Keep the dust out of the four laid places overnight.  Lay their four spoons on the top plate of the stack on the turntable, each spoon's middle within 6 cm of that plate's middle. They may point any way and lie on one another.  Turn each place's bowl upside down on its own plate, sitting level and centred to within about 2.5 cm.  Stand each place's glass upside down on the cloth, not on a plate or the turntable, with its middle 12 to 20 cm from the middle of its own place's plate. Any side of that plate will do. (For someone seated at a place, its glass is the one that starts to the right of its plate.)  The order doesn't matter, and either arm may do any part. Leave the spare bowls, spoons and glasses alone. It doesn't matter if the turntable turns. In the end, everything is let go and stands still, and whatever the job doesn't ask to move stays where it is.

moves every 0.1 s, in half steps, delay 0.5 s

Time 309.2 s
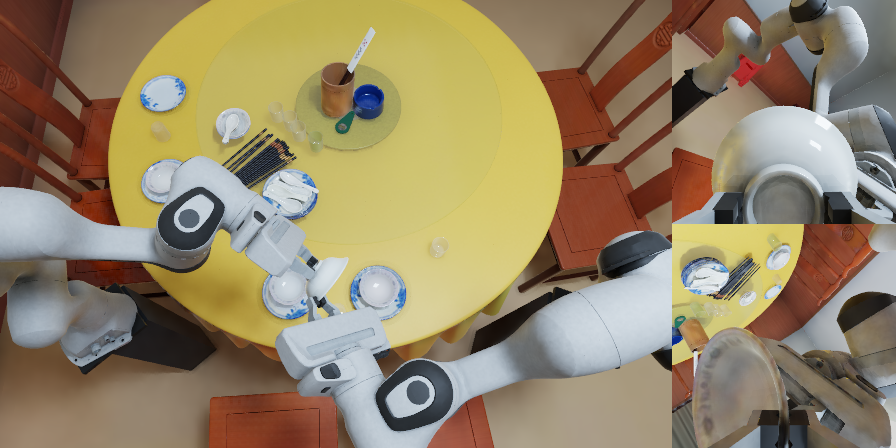C567 R491686292456511589423444470005e625663285 L491690305577534446495419442044e342649305

hold
hold
R500502500499500499535
R500502500499500499535
R500502500499500499529
R500502500499500499507
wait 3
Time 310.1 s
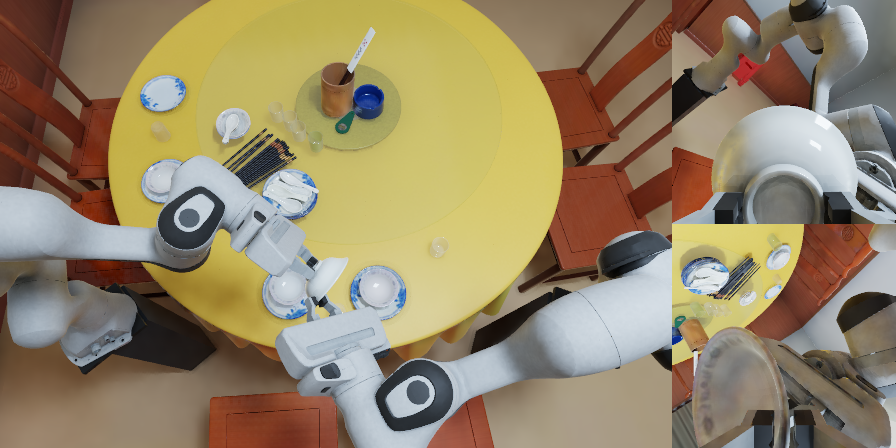C567 R491686292456511589423444469022e625663285 L491690305577534445495418442044e342649305

hold
hold
hold
hold
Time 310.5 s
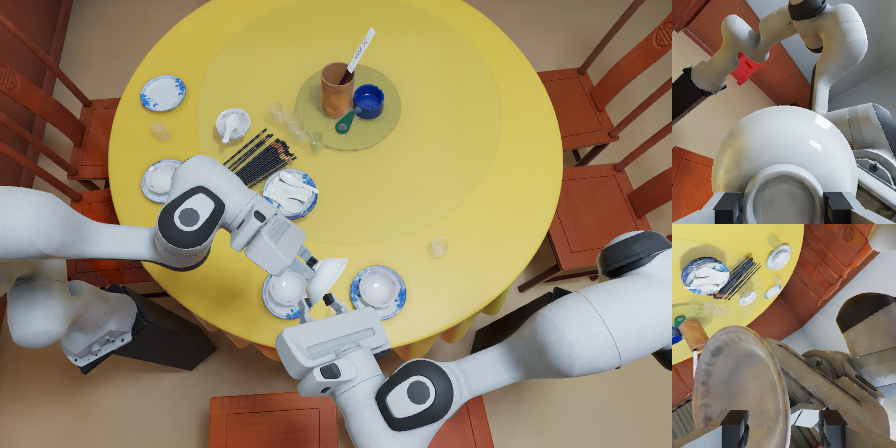C567 R491685292456511589423444469040e625663285 L491690305576534445494419442044e342649305

R504500490 L490498507
R510498479 L480496514501498501490
R522498460 L460496536503496506490
R536498446499504499500 L440500550506494511490
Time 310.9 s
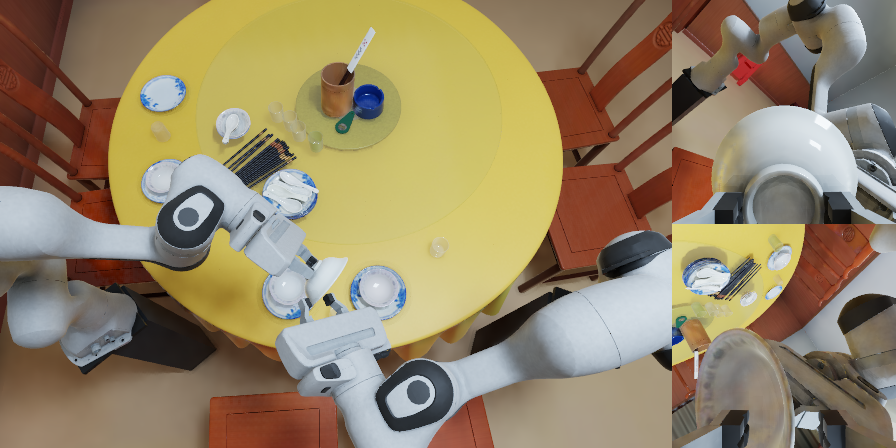C567 R491686292456512589423444470040e625663285 L491690305576534445494419442044e342649305

R539500449 L436504549506494511490
R546514464497508494500 L430512555506494514490
R551528482494510492500 L427522558506492514490
R557540496493512490500 L426530565507492515490
R545532502494508492500 L441526546504494513490
